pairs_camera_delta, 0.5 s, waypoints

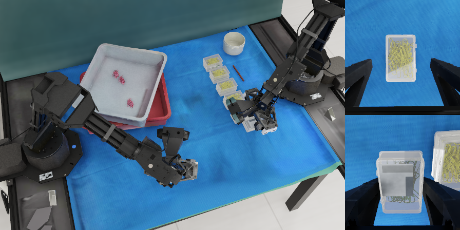R 278 26 1177, -5 49 87, -34 -83 44, 41. L 0 155 1065, 7 3 100, 99 9 -7, 66. Camera 1039, 1 -57 -82

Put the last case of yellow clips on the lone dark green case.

R: position x=-2 y=+8 z=+17 rotation rx=+0.5 ry=+0.4 rz=-0.2 grip=-11 | L: position x=+0 y=+10 z=+22 rotation rx=+0.7 ry=-0.8 rz=+0.2 grip=+1
